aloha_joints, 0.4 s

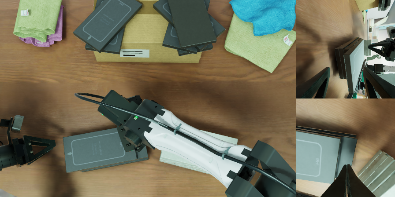R joints 54 105 75 -52 5 32, 229 36 88, 15 6 -99, 36 -93 0, 0. L joints 49 119 49 -72 55 68, 205 282 63, 34 -87 -36, -5 -40 92, 55. Camera 32 11 904, 35 0 -94, 0 -100 0
[0.855, 2.074, 0.863, -1.264, 0.956, 1.186, 0.60, 0.943, 1.835, 1.315, -0.903, 0.083, 0.560, 0.00]

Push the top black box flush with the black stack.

[0.758, 1.919, 0.866, -1.213, 0.723, 1.528, 0.61, 0.938, 1.810, 1.379, -0.946, 0.089, 0.555, 0.00]
